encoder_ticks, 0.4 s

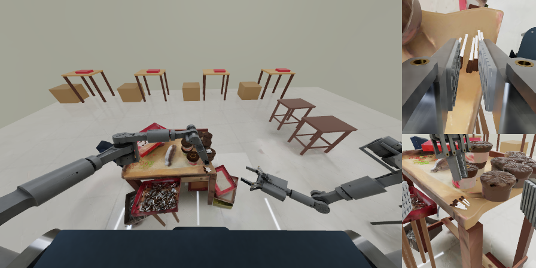R joints -65 46 -8 -92 69 -59 -20, 396 -243 159, 56 81 -14, 82 -57 0, 78. L joints 13 98 -20 -59 -72 66 -2, 512 -40 91, 7 -28 -96, -96 -27 1, 14. Torso joints 129. Base. Camera 57 2 745, 75 0 -66, 0 -100 0
1308,2566,1961,1002,2832,1374,1819,78,2199,3162,1823,1372,1234,2798,2023,14,129,0,0,2048

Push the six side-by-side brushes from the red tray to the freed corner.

1308,2566,1961,1002,2832,1374,1819,81,2192,3129,1831,1316,1223,2808,1996,16,129,0,0,2048
